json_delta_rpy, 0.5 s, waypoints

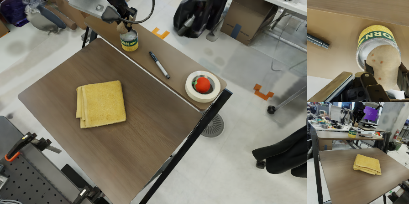R 806 143 230, 18 -5 -98, -15 99 -8, 29. Camera 460 -276 710, 35 29 -89, 65 -76 0

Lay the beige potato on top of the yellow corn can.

{"arm": {"position": {"x": 14.0, "y": 1.3, "z": -19.6}, "rotation": {"roll": -0.1, "pitch": -1.6, "yaw": 0.2}, "grip": 0.00}}
